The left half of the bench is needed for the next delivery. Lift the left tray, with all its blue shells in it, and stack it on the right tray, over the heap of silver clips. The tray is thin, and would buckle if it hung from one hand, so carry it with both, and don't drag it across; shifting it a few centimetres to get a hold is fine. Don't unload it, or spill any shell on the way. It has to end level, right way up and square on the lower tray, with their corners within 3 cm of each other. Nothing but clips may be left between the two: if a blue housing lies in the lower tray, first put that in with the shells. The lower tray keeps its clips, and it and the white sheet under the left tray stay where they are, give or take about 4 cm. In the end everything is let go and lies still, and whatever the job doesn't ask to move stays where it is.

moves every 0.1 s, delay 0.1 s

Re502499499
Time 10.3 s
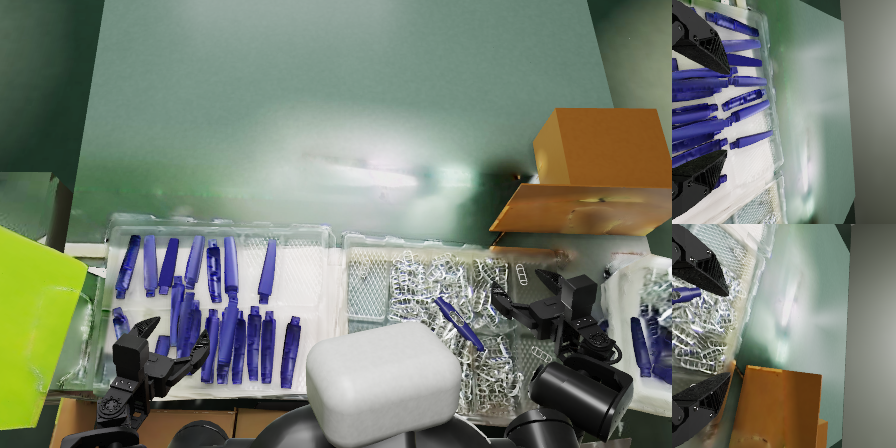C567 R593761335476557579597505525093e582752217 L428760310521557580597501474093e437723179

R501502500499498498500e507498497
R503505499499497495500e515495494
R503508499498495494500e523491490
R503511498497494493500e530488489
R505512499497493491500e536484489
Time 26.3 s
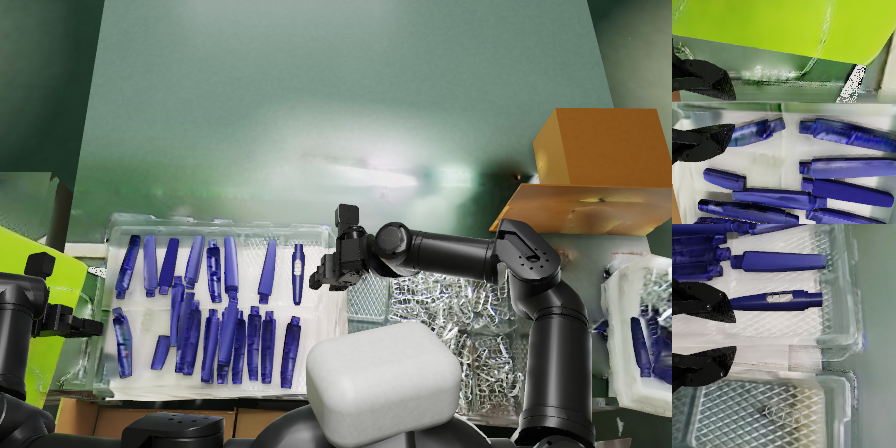C567 R494806338475597501597525497030e582705309 L364805311527596501596473504030e385705257

hold
R500508500 L503509500
R500517499 L505518500
R500521497 L506521499
R500520497 L503520499
R500512498 L501511500
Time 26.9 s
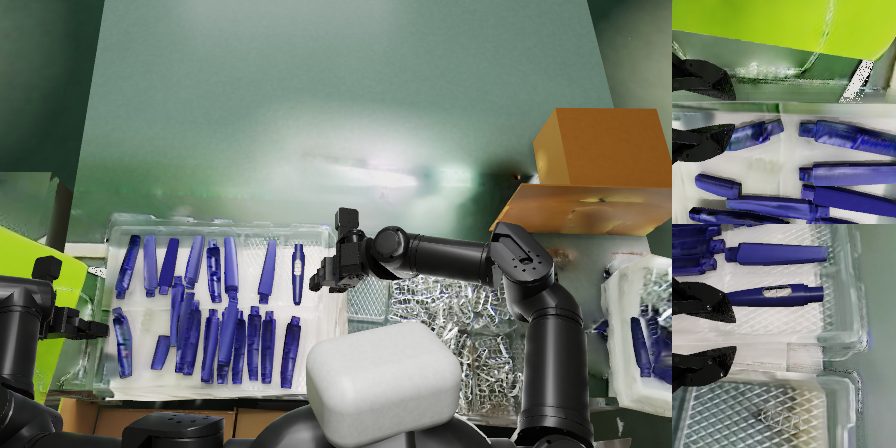C567 R493812338474597502597526497030e581707308 L365811311526596501596474504030e386708257

R501508499 L503507500
R500508499 L501507500
R500506499499500500470e498508497 L501506500500500499471
R500503498499500500470e499507497 L502503500500500499471
R499501500500500500480 L501501500500500500480
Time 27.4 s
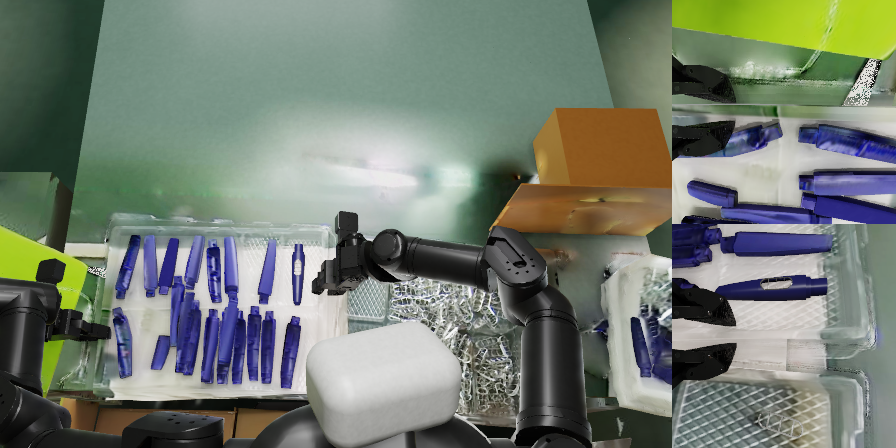C567 R493815338474597501597526497017e579710308 L366814311527596501596473504018e387710259

R501502500500500499488 L500501500500500501488
R501502500500500499488 L500501500500500501488
R501502500500500499488 L500501500500500500488
R501498500 L500498499
R501495500 L500494500
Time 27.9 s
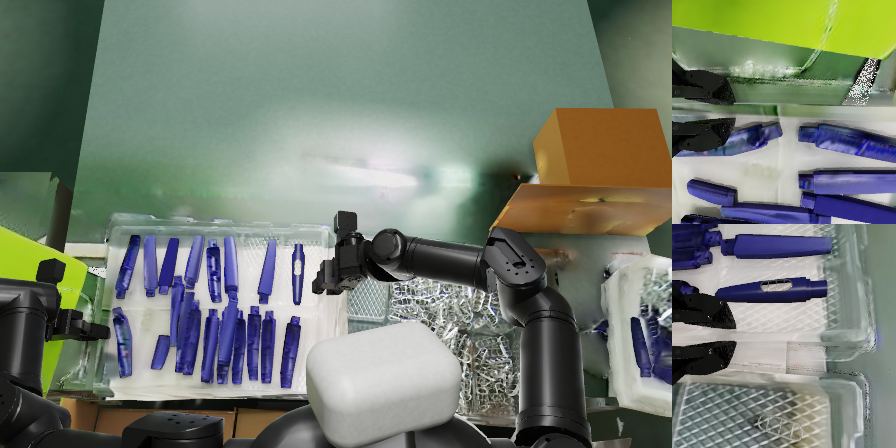C567 R493815338474597501597526497013e579710307 L366814311527596501596473504014e387710258

R501489500 L500488500
R500483501 L499482501
R499487502 L498487501
R499494502 L498494501
R500498501
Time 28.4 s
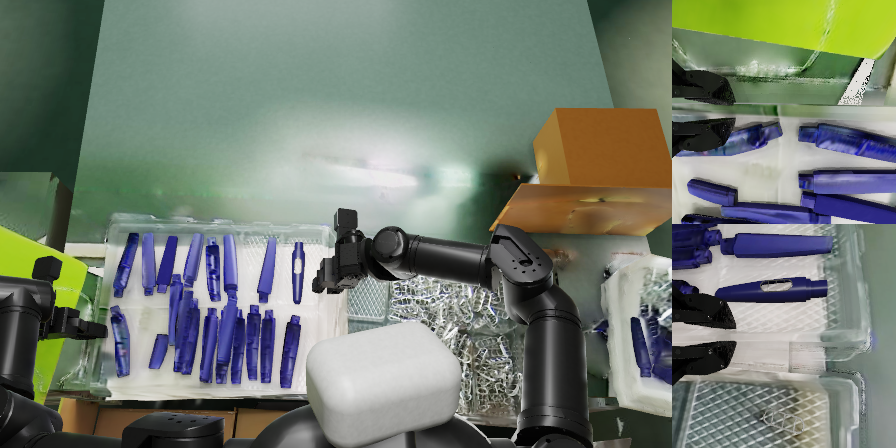C567 R493811337475597501597525497013e581708308 L366810311527596501596473504014e386707257

R500498501
R500498501
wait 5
R502494500 L503494500
R503488500 L506487500
R511484501 L513483501
R518484501 L520483501
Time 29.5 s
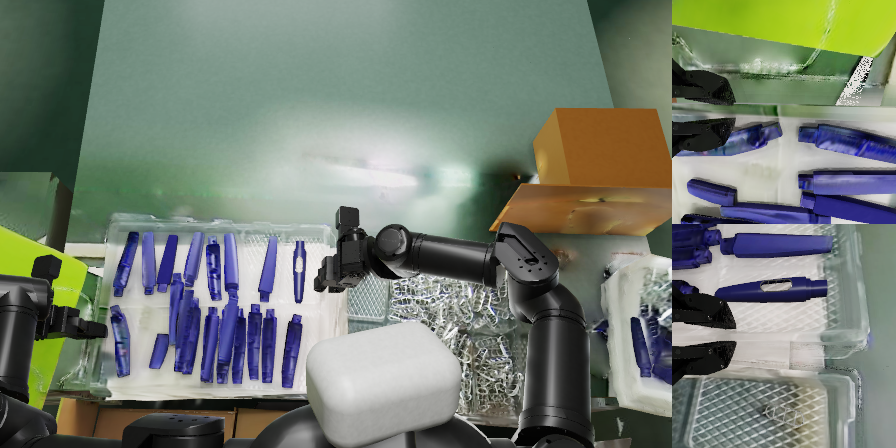C567 R495808337475597501597525497013e584707308 L368807311527596501596473505014e385705255

R526487499 L529486500
R530489498 L533488499
R533492497500501501490 L535493499
R534495496 L535496499501502500490e498495492
R535498495 L536499499e498496494
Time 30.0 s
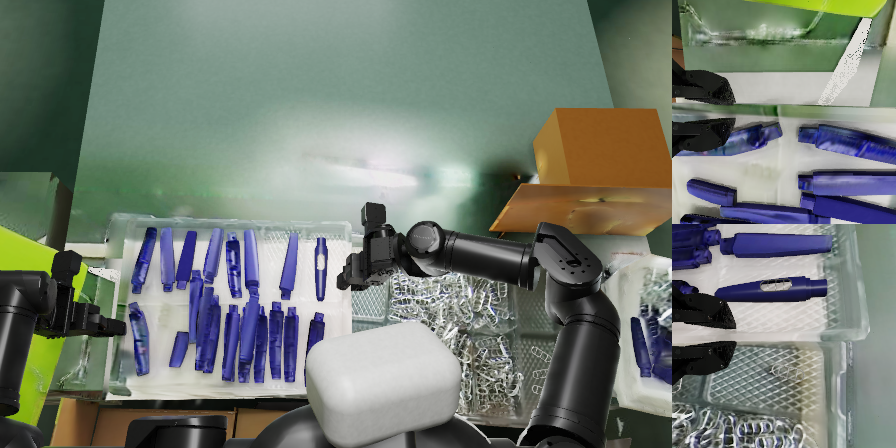C567 R510802337475597501597525496013e597702305 L382801311526596501596474504014e383702250

R533499494 L535499497
R533500494 L535500497
R534500493500501500490 L535501498500501499490
R533500493 L535501498e499499498
R534500493 L536500498500502499490e497491500
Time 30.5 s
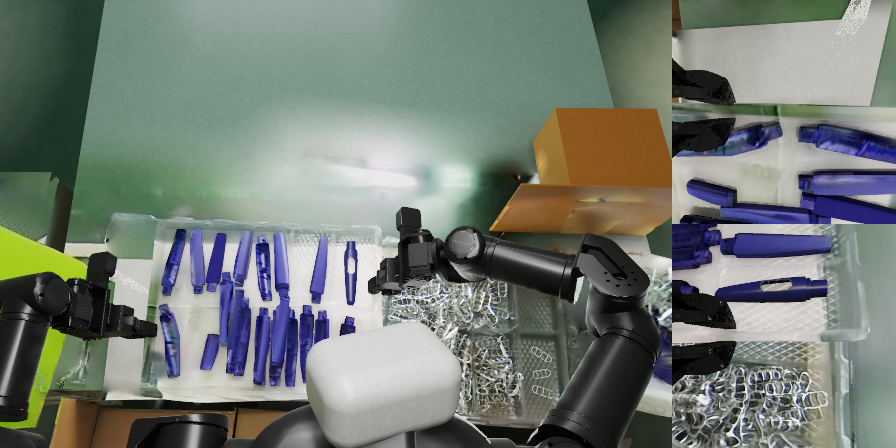C567 R528802334475597501597525495013e612699298 L400800310526597501596474503014e383705247

R533500492500501501490 L534501495
R533500491 L535502495
R534500492500501500490 L536501496500502499490e499496500
R534500492 L536501496e499495502
R533500491500501500490 L534501494
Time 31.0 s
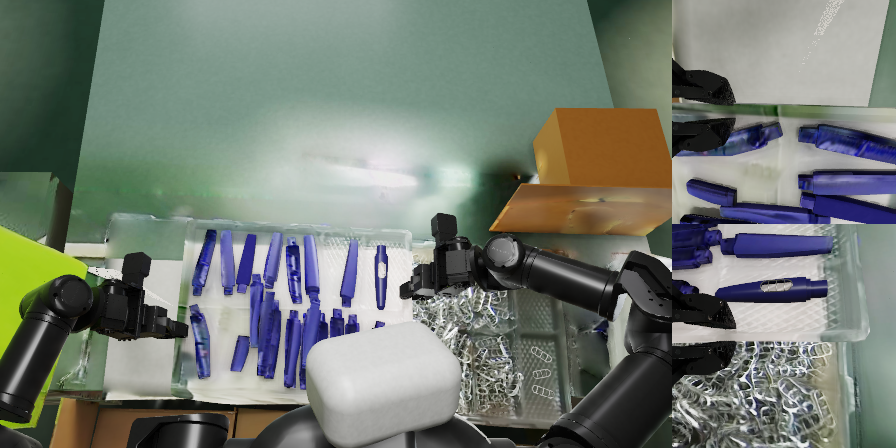C567 R545802331474597502596526493013e623696289 L417800309526596501596474501014e383704247

R534500491 L536501495
R534500492500502500490 L536501496500502499490
R534500492 L536501497
R534500493 L537501497
R535500494 L538501497500501499490
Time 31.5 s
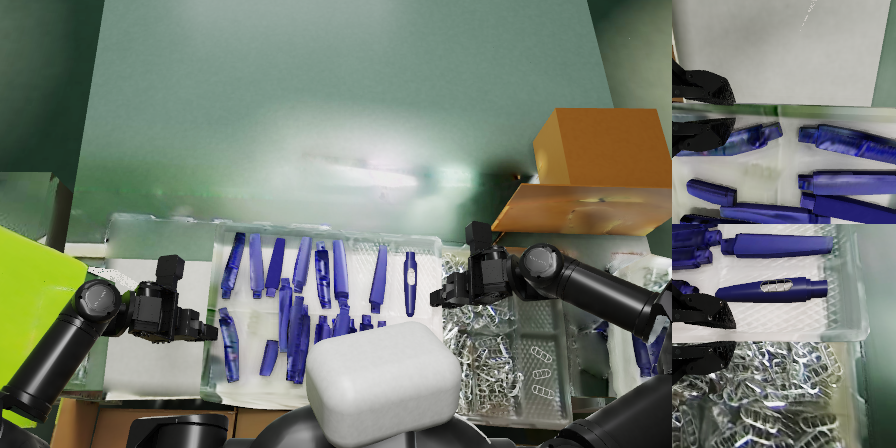C567 R562802326474597502596526492013e632693278 L434800307526596500596474499014e384708248

R535501494500501500490 L538500498
R535501494 L538500498500502499490
R535500495500502500490 L538500498
R536500495 L538499498
R536500496 L539499498
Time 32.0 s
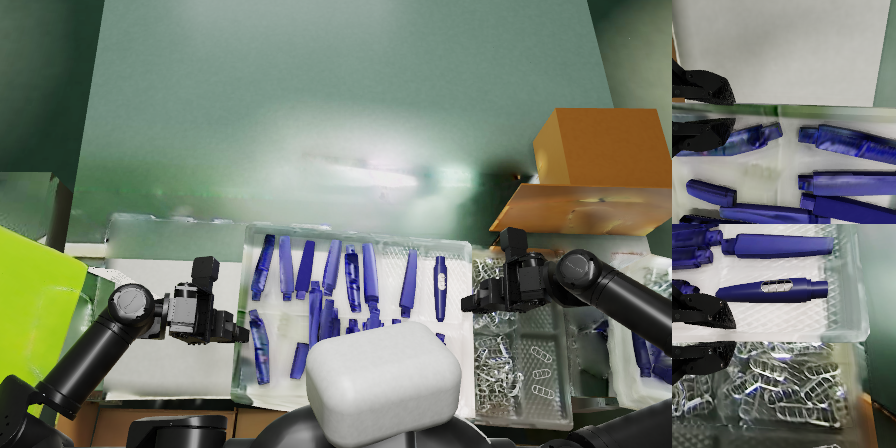C567 R582802323474597503596526490013e638690269 L453800306526597499597474498014e389718250

R536500497 L539500498
R536501498 L540500499
R536501499 L540499499500501499490
R536500499 L540499499
R536500500 L540499499
